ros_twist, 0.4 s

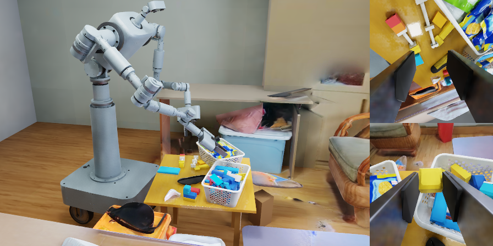R 627 -60 179, 72 28 -63, 31 -95 -6, 31. L 359 105 194, 21 -39 -90, 96 -9 26, 44. Camera 1004 -1737 983, -32 88 -34, 94 34 0

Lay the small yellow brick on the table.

right_twist: {linear: {x: -0.139, y: 0.026, z: 0.026}, angular: {x: 0.21, y: -0.23, z: 0.73}}
right_gripper: {position: 0.023}
left_twist: {linear: {x: 0.046, y: -0.008, z: 0.055}, angular: {x: -0.26, y: -0.59, z: -0.90}}
left_gripper: {position: 0.043}
